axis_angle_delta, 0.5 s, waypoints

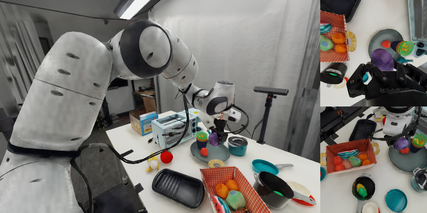R 700 69 175, 14 17 -98, 47 86 21, 65. Camera 110 -280 590, 52 80 -29, 82 -56 -9

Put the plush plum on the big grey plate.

position: 6.5 4.4 -5.4; rotation: 0.09 0.01 -1.00 11.4; gripper: 2.5
